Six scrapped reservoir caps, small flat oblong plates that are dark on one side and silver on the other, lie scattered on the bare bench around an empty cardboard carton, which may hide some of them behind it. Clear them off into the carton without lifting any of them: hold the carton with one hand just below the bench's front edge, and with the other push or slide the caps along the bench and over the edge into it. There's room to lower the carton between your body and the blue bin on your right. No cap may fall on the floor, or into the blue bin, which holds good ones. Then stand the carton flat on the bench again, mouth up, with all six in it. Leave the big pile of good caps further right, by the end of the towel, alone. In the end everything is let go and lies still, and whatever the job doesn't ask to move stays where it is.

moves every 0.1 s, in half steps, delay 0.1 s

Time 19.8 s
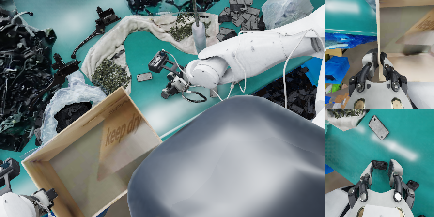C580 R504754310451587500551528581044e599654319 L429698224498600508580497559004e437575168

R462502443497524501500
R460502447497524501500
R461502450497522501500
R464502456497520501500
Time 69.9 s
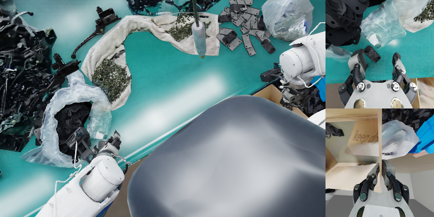C580 R613755291521588457588502547004e628627306 L455755263490588546568472568073e418656184

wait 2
L500494496
L499490487506500499500
L493492493504484500500
L484498499500468500500
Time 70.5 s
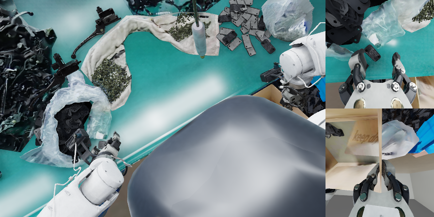C580 R613755291521588457588502547004e628627306 L454754262489587548566471569071e418657183

L492500509501464498500e514528511
L489502510501462498500e514526518
L489500510500464500500
L487500509502466501500
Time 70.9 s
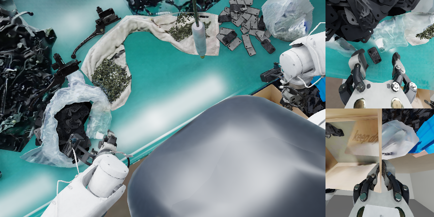C580 R613755291521588457588502547004e628627306 L452754263477587543545471584071e420661184

L495502504502480501500
L500502500500494500500e501498510
Le495490511
L496498502
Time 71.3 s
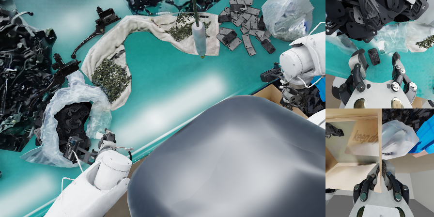C580 R613755291521588457588502547004e628627306 L451754264472587540535471589071e422665185

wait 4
L500500500
L500502500
L500504500
L500506500e494486517
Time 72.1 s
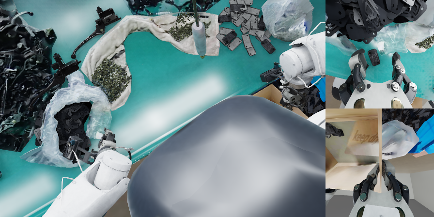C580 R613755291521588457588502547004e628627306 L451755264471587540535471589071e422664186

L501506498e493482519
L497504501
L498506499
L498508499
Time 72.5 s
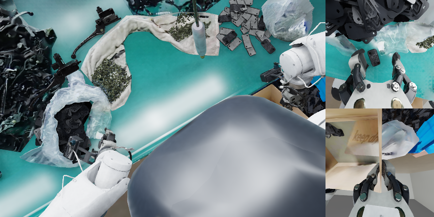C580 R613755291521588457588502547004e628627306 L451755264471587540535470589071e421662188

L500500500
L500500500
hold
hold
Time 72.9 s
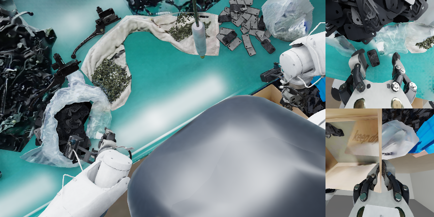C580 R613755291521588457588502547004e628627306 L451755264471587540535470589071e421662189

hold
L499500497
L500498493
L500498500
L500498507
L504498512500508500500e494480525
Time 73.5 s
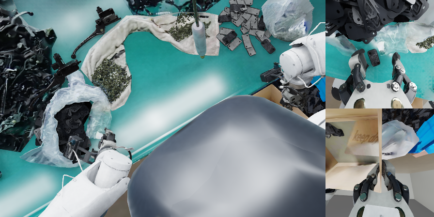C580 R613755291521588457588502547004e628627306 L451755264471587540535471589071e421662189

L507498516501514498500e490470527
L505498515502518501500
L501498510501512503500
L506500509500514500500
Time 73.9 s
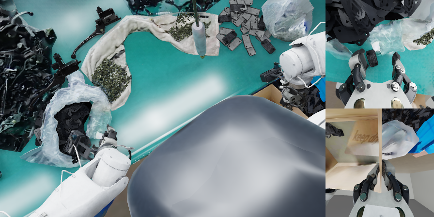C580 R613755291521588457588502547004e628627306 L452755267475587543543470585071e420658193

L510500511500520500500
L507498511499522502500e494468525
L505498508500516500500e494472525
L504498509502516501500
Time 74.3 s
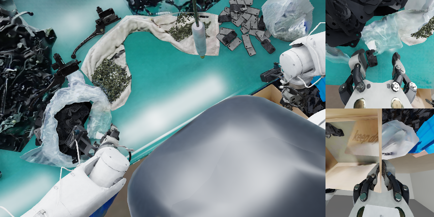C580 R613755291521588457588502547004e628627306 L454755269482587545553470579071e419654196

L506500509501520503500
L511500509499522502500
L507498507500516500500
L507498507500516500500
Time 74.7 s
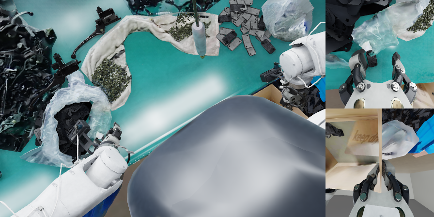C580 R613755291521588457588502547004e628627306 L456755271487587547564470571071e419650199

L509500508500520500500
L511498509502522501500
L507498507502516501500
L508500505500516500500
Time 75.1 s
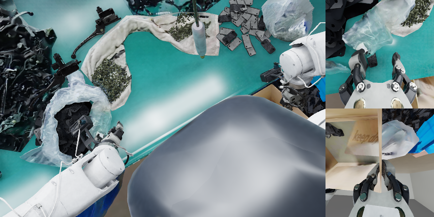C580 R613755291521588457588502547004e628627306 L458755272494587549573470562071e418647201

L511500505499520502500
L512500507499522502500
L508500505500516500500
L507498504500512500500
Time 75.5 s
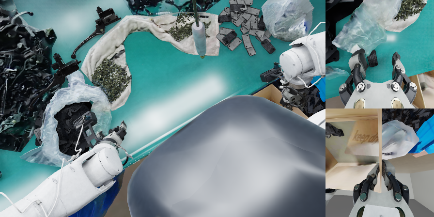C580 R613755291521588457588502547004e628627306 L460755274501587549580470552071e419645204

L511500505500512500500
L514498508502514501500
L508500505500510500500
L508500505
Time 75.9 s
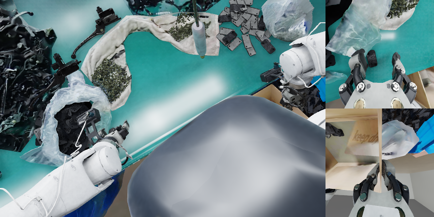C580 R613755291521588457588502547004e628627306 L462755275505587549584470544071e419643206

L509500508
L514500508
L510500506
L506500501
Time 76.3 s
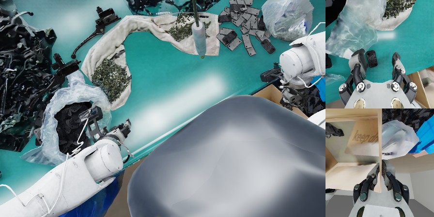C580 R613755291521588457588502547004e628627306 L464755276505587549585470544071e420643207

hold
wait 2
L520502506500504500500
L536502513500508500500
L551500520500512500500
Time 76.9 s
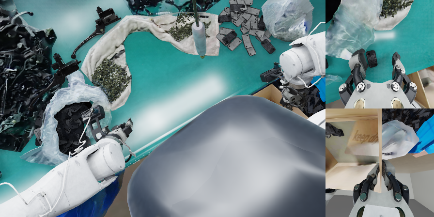C580 R613755291521588457588502547004e628627306 L466755277506587549586471542071e421644209

L553500521500514500500
L553500524500514500500
L552500526500512500500
L554500527500514500500
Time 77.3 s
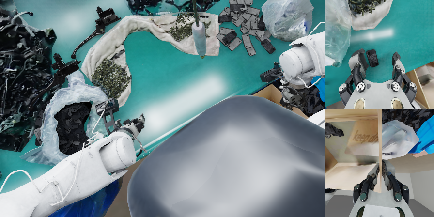C580 R613755291521588457588502547004e628627306 L475755281510587548589471535071e424645215

L554500522500514500500
L554500522500514500500
L556500521501514498500
L556500521503514499500
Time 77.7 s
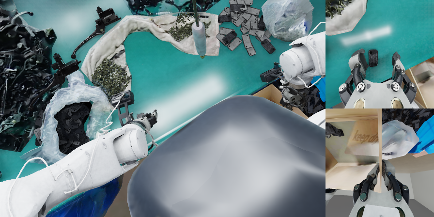C580 R613755291521588457588502547004e628627306 L487755287515587547592471526071e431646223

L557502519500516500500
L559500515500516500500
L556498516500516500500
L555500513500516500500
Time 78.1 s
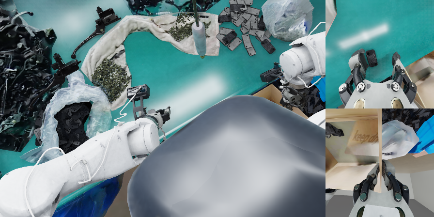C580 R613755291521588457588502547004e628627306 L498755290520587545594471515071e437647229

L557500514500518500500
L556500512500518500500
L556500509502518501500
L554500508502518501500
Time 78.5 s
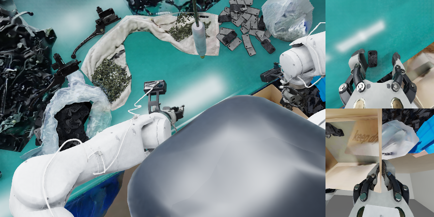C580 R613755291521588457588502547004e628627306 L510755293525587542595470504071e444648235

L556500504500518500500
L556500502500518500500
L557500500500520500500
L556500497500520500500
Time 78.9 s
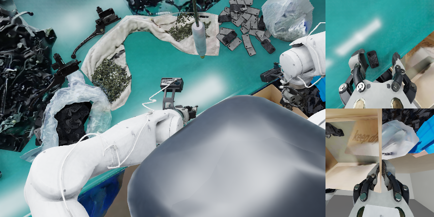C580 R613755291521588457588502547004e628627306 L522755293531587539595470491071e451648239

L555500499502520501500
L554500496502520501500
L555500492499522502500
L554502489499522502500
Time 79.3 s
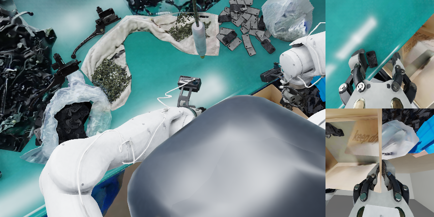C580 R613755291521588457588502547004e628627306 L533755292536587534593470478071e458648242

L554500489502522501500e526518504
L553500486502522501500e522522499
L557502481498520499500
L559500478499524497500
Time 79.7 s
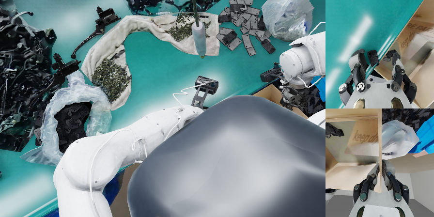C580 R613755291521588457588502547004e628627306 L544755290540587528588471463071e464650244

L554500477500526500500
L544502478499516502500e519524496
L542502482500508500500e511534490
L526502488
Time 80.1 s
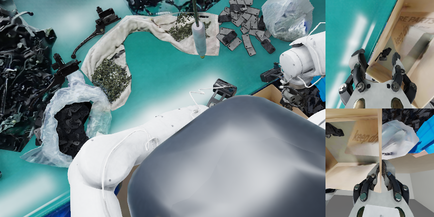C580 R613755291521588457588502547004e628627306 L555755286543587522582472451071e470652245

L509500496
hold
hold
hold
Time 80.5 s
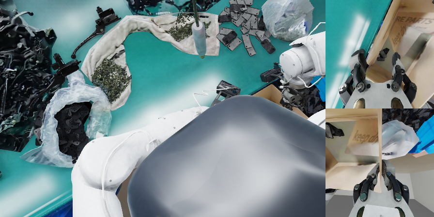C580 R613755291521588457588502547004e628627306 L557755285544587522582470451071e470654244

L483482504
L467462508502498501500
L424454504502486501500
L395456494500478500500e394476469
R507492493 L375460485500474500500e382476455
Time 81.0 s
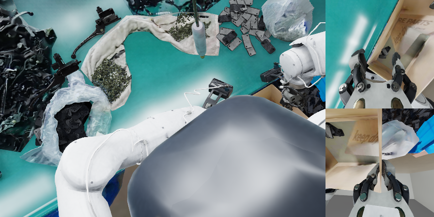C580 R613755291521588457588502547004e627626306 L547749285542587525585471456071e460649242

R515482483501502498497 L377460482499472497500
R513454491508500503497 L378456473500476500500
R506430506516500508497 L378452469500478500500
R506408518524500510497 L384446458500480500500
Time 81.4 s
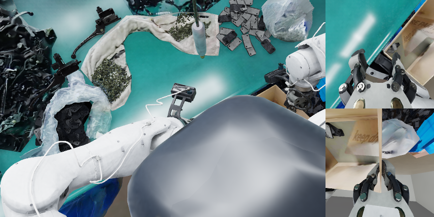C580 R614750290518590460589503546004e623616307 L522741281537587532592471472071e438643231

R508400517526500511497 L385444454500482500500
R511394509528500515497 L391444448500486500500
R513396506530500516497e438376433 L391444448500486500500
R510398506533500516497e434390424 L389442447500486500500
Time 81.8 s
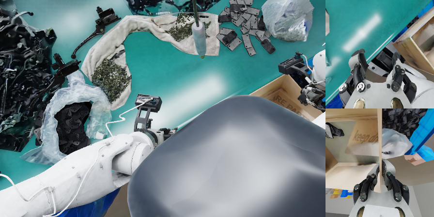C580 R615730293507597478588504547004e612591300 L499730272533587536594471484071e422632213

R504404512533502516497 L388442449502486501500e458424379
R467434534523502512497 L390442450502486501500e472428372
R433462557516500505497 L388444449500486500500
R409480573511496505497e462484497 L408454459500486500500
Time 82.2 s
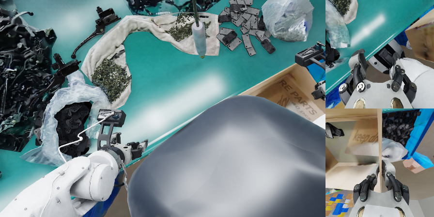C580 R612714298498600496588503547004e602574287 L477719261530587539595471492071e414619190

R409486570507496504497e463494510 L431464471502488501500
R413492568505494503497 L467478484
R411492571505494503497 L489492495
R407494569505496503497
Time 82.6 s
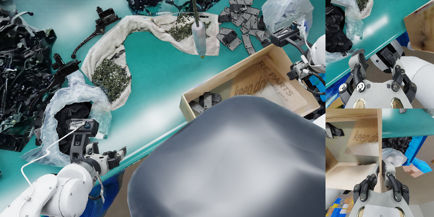C580 R594712311496600501588503548004e597573288 L465713256527587541596471498071e414615173

R403496564505496503497
R403500550
R407506536e465514533
R407510524e462516535
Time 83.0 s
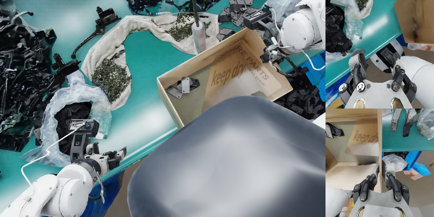C580 R575711323494600503587503549004e593575293 L465713256527587541596471498071e414615173

R410512519
R430524513
R451534510
R475538506
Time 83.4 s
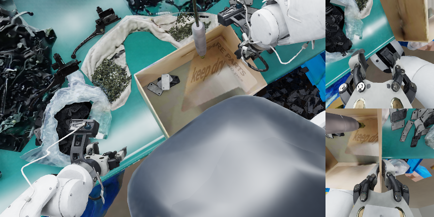C580 R560715326494600503587503550004e587580300 L465713256527587541596471498071e414615173

R483536504
R494528501
R497520501
R498510503
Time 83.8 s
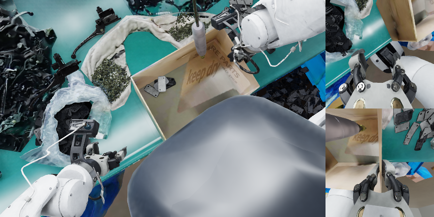C580 R558721326495600503587503550004e584584305 L466713256527587541596471498071e414615173

R496504502
R494502506
R494502506
R494502506
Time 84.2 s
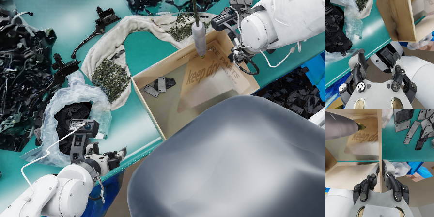C580 R558722326495600502587503550004e584585306 L466713256527587541596471498071e414615173

R494502506
R494502506
R494502506
R494500506503500502540
R495498504503500502540
R499474502502500501540
R501450503500500500528
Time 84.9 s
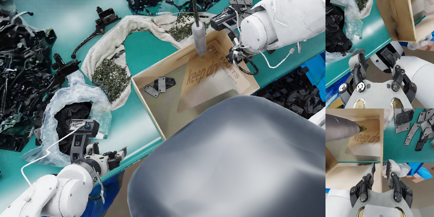C580 R557721326494600503587503550038e584584305 L466713256527587541596471498071e414615173

R500424507502500501516
R499410509502500501507
R526420526
R554436541
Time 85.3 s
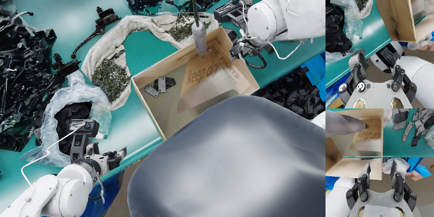C580 R558707326494600502586505550059e588576295 L466713256527587541596471498071e414615173

R580452553
R587460557
R574470548
R559478537
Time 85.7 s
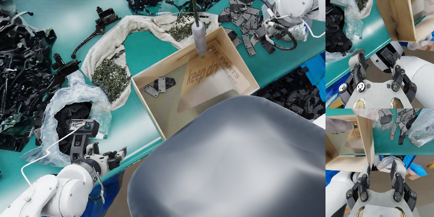C580 R573698334494600502586504551059e594572288 L466713256527587541596471498071e414615173

R531488522
R513496510
hold
hold
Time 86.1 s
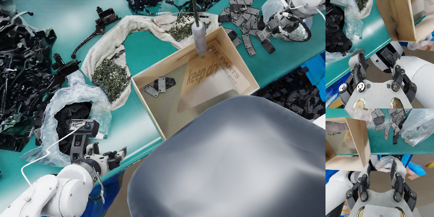C580 R578696338494600503587504550059e596572287 L466713256527587541596471498071e414615173

hold
hold
hold
hold
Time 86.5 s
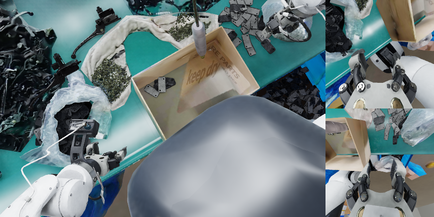C580 R578696338494600503587504550059e596572287 L466713256527587541596471498071e414615173

hold
hold
hold
hold
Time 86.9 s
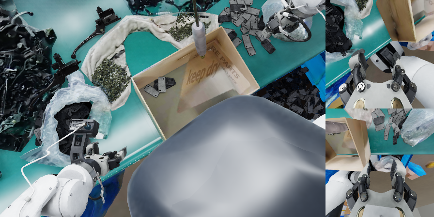C580 R578696338494600503587504550059e596572287 L466713256527587541596471498071e414615173

hold
hold
hold
hold
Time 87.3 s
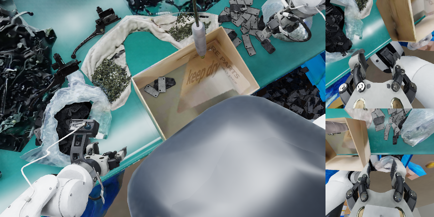C580 R578696338494600503587504550059e596572287 L466713256527587541596471498071e414615173

done
